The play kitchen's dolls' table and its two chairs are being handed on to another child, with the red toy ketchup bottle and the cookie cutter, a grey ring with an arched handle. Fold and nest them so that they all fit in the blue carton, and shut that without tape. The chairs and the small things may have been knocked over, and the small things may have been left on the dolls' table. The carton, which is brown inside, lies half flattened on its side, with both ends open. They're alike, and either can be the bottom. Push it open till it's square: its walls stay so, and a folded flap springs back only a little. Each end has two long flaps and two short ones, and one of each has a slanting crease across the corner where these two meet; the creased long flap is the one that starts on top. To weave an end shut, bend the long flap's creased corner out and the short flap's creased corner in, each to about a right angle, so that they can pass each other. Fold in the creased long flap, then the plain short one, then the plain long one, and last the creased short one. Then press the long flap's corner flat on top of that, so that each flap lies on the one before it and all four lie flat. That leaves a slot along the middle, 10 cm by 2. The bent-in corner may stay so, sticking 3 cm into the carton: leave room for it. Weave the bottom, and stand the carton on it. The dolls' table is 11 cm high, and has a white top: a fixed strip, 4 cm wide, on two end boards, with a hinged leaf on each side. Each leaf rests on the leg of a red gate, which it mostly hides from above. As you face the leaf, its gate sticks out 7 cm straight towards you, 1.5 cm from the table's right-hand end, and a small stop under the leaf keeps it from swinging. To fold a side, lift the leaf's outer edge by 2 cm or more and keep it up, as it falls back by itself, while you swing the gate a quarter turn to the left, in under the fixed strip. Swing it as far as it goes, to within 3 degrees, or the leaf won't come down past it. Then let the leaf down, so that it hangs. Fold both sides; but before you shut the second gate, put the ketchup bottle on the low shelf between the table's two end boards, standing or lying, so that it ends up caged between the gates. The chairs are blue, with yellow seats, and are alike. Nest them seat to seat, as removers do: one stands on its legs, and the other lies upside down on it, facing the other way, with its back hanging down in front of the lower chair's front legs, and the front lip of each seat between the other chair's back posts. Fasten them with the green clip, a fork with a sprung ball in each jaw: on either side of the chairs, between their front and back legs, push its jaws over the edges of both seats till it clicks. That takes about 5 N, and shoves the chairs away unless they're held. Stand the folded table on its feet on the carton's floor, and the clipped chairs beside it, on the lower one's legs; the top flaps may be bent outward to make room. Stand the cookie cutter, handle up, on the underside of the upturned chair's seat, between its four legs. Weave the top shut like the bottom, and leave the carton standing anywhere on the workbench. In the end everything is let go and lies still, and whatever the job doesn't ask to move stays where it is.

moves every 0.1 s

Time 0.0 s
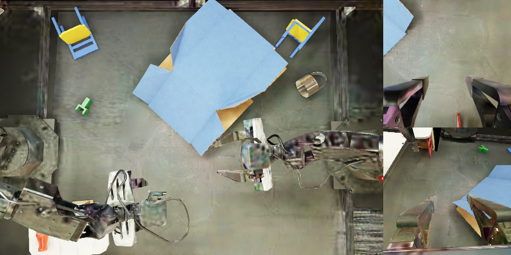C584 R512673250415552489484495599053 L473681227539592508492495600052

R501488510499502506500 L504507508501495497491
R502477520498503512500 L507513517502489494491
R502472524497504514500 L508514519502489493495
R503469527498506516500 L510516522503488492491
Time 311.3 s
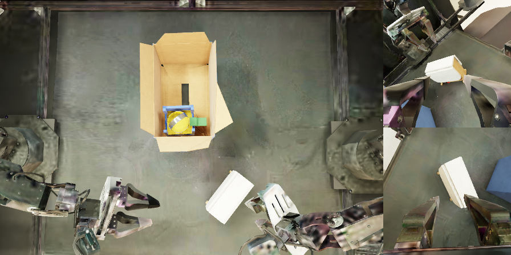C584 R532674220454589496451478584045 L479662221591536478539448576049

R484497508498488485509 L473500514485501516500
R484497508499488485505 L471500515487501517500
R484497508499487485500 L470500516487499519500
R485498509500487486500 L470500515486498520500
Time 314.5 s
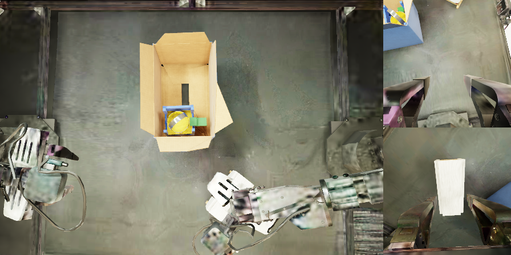C584 R523681226491599490422499562051 L441649243546588492518500598049

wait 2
R499503500
R499507499500499499500
R499509500
R499511500499499499500
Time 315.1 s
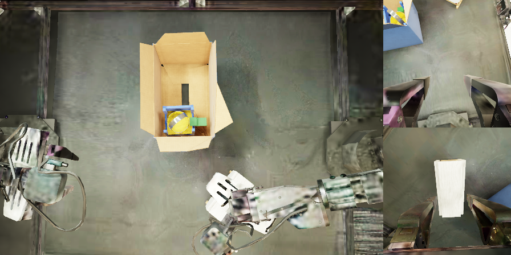C584 R522682226492599490421500561051 L441649243546588492518500598049

R499508500
R500504500
R500505500
R500507499
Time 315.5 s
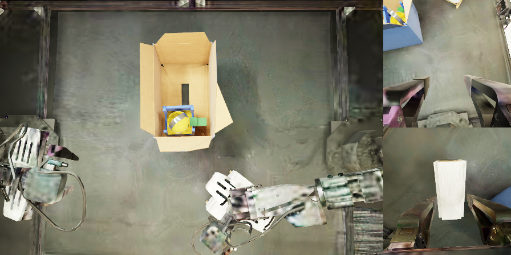C584 R522684226492599489421500561051 L441649243546588492518500598049

R499509500
R500510499
R500510499
R500509499
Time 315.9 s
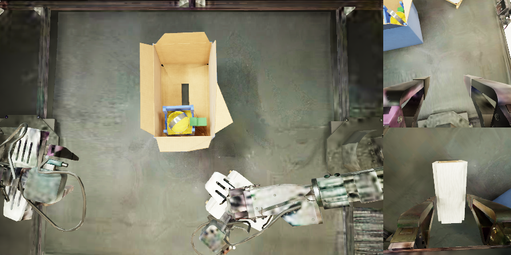C584 R522686226492599489421500562051 L441649243546588492518500598049

R500507500
R500505500
R501503500
R501503500
R501503500
R500503500
R500503499
R500503499
R500502499
R500502499
R500502499
R500502499
R500502499
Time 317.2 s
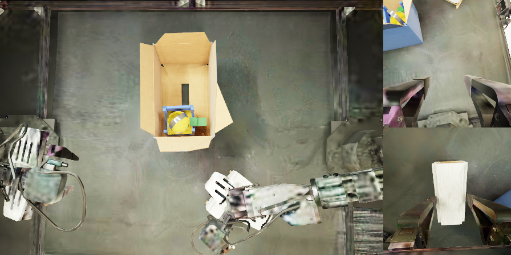C584 R522687226492599489421500561052 L441649243546588492518500598049

R500502499500500499460
R500502499500500499460
R500502500501500500460
R500502500501500500460
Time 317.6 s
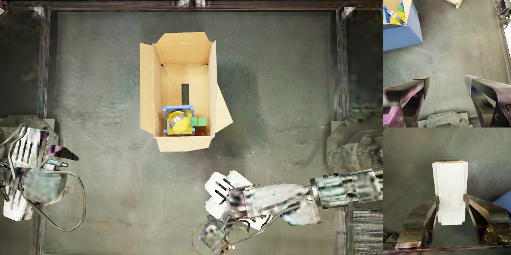C584 R522687226492599489421501562041 L441649243546588492518500598049

R501503500501500499460
R501503500
R501503500
R501503500
R501503500
R501488500
R501473500
R498455503500504500490
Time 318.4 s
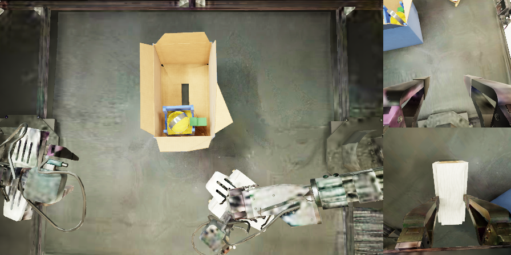C584 R523684226496599490422503562041 L441649243546588492518500598049

R492438505499507504490
R489426510499511506490
R488422515500514506490
R489420517500516506490
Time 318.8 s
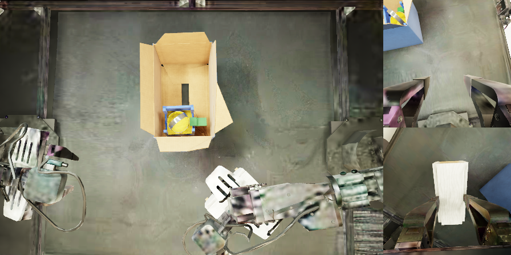C584 R521664229493599491430502572041 L441649243546588492518500598049

R490419517500516506490
R491419517500516507490
R492420517500516507490
R491423521500517506490
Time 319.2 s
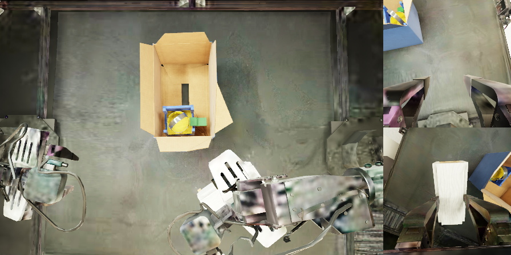C584 R517639235487599493446499584041 L441649243546588492518500598049

R489427525500517505490
R487444531500516505490
R487460535500514504490
R486469536500513504490
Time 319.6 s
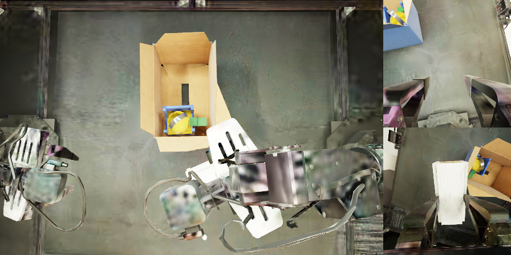C584 R512624245483598495462498592041 L441649243546588492518500598049

R491477526500510504490
R491484526500509504490
R488489531500509504490
R485491538500511504490
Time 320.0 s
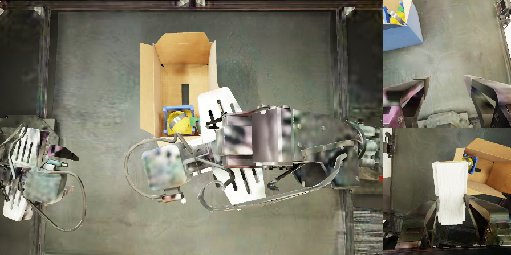C584 R507621255481598497471498596041 L441649243546588492518500598049

R490492531500509503490
R491495529500509504490
R489498530500509504490
R487500534500510504490
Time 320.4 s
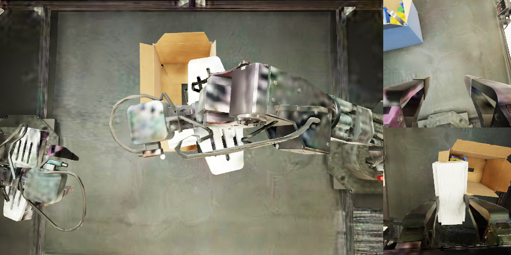C584 R502624266480598498481498598041 L441649243546588492518500598049

R490498530501509504490
R492498524501508504490
R493498519501507505490
R494499517501506504490
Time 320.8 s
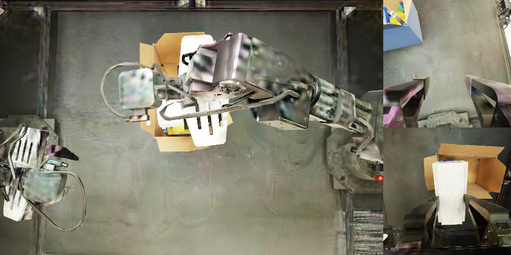C584 R498626274478598500489497599041 L441649243546588492518500598049

R496498516501505504490
R498499514501505502490
R498498511500504502490
R499497508500504502490
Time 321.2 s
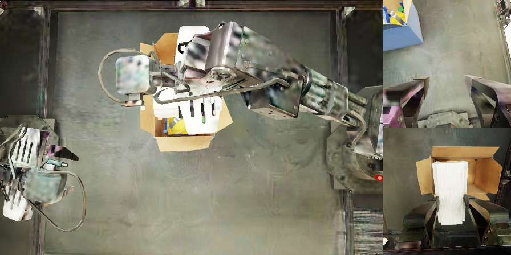C584 R497629278478598501493498600041 L441649243546588492518500598049

R499495509501504503490
R499494508501503503490
R499496508501503502490
R500495507501503502490
